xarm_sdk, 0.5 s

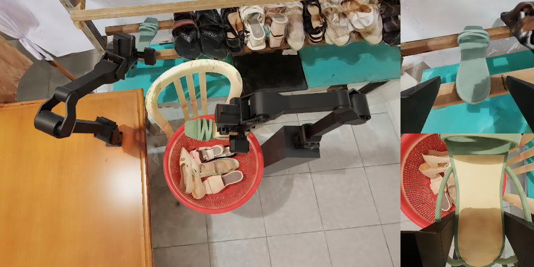R 1 -88 150, 4 19 -98, 100 -3 3, 50. L 356 298 129, 81 -7 -59, -10 -99 -2, 85. Camera -229 16 921, 27 2 -96, 1 -100 -1
right.set_servo_cartesian([1.4, -87.7, 149.6, 178.1, -10.8, 88.9])
right.set_gripper_position(490)
left.set_servo_cartesian([356.2, 297.5, 129.3, -178.4, -54.0, -7.0])
left.set_gripper_position(841)

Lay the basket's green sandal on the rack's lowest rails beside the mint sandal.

right.set_servo_cartesian([1.4, -87.5, 149.7, 178.0, -10.8, 89.0])
right.set_gripper_position(91)
left.set_servo_cartesian([276.6, 173.7, 202.4, -173.2, -51.7, -39.4])
left.set_gripper_position(844)
